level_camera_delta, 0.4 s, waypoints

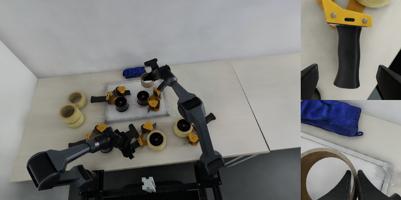R -4 892 690, -25 83 50, 90 1 44, 7. L -133 902 242, 16 98 11, 54 0 -84, 73. Camera 1001, -2 87 50, 100 2 0

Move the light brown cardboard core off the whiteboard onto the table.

R556460515501510500493 L500500500500500500501
